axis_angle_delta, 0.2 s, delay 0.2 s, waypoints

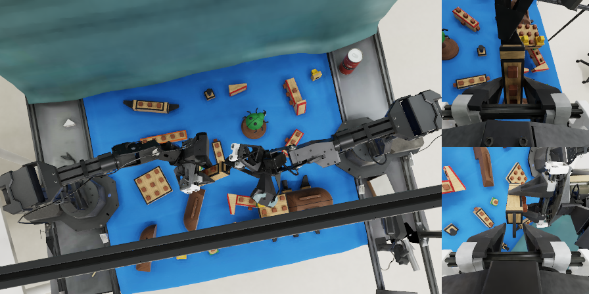R -9 -17 273, 18 67 -72, 33 64 69, 29. L -22 51 217, -33 -64 -69, -94 18 29, 31. Camera -193 47 1399, 20 -3 -98, -18 -98 0

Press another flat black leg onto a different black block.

right position: -0.4 -2.0 3.0; rotation: 0.92 0.33 -0.22 1.2; gripper: 3.0
left position: 4.5 2.2 -2.0; rotation: 0.56 0.22 0.80 13.8; gripper: 0.0
